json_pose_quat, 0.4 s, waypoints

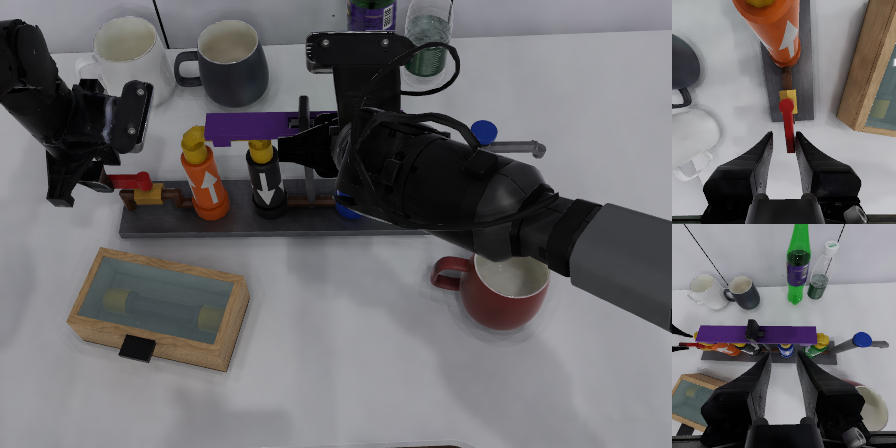R 371 -15 206, 66 9 -74, 8 -100 -4, 31. L 418 272 80, 12 -9 -99, -99 8 -13, 27. Camera -23 -13 719, 50 3 -86, 2 -100 -2
{"right": {"position": [0.371, -0.015, 0.206], "rotation": [0.035, -0.933, -0.031, -0.357], "gripper": 0.031}, "left": {"position": [0.418, 0.272, 0.080], "rotation": [0.013, -0.674, 0.735, -0.076], "gripper": 0.027}}

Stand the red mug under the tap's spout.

{"right": {"position": [0.362, -0.065, 0.186], "rotation": [0.081, -0.925, -0.129, -0.348], "gripper": 0.032}, "left": {"position": [0.410, 0.272, 0.110], "rotation": [0.010, -0.675, 0.735, -0.071], "gripper": 0.028}}
